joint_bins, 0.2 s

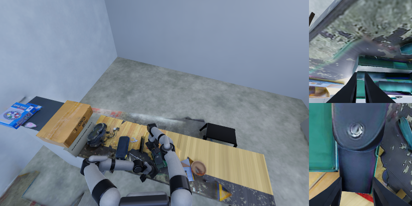R joints -68 -8 -78 -28 -77 -81 -17, 426 -41 60, -25 -10 -96, -42 91 1, 40. L joints -63 36 -99 -118 -105 -26 -29, 274 -56 46, 27 -44 -86, 84 54 -1, 10. Camera -70 -44 1184, 68 -2 -73, -4 -100 -2

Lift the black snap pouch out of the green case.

124 127 115 128 138 132 131 94 124 135 128 118 135 129 121 62
